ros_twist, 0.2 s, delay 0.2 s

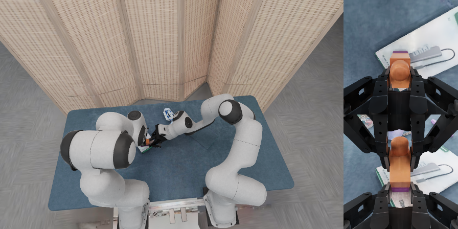R 363 153 43, -6 76 -65, 100 7 0, 29. L 360 191 74, 0 -1 -100, 100 7 0, 28. Camera -147 21 1190, 53 -2 -85, -6 -100 -1

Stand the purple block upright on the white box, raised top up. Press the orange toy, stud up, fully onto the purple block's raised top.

right_twist: {linear: {x: 0.000, y: 0.000, z: 0.000}, angular: {x: 0.00, y: 0.00, z: 0.00}}
right_gripper: {position: 0.000}
left_twist: {linear: {x: 0.002, y: -0.004, z: -0.022}, angular: {x: 0.09, y: 0.00, z: 0.02}}
left_gripper: {position: 0.000}
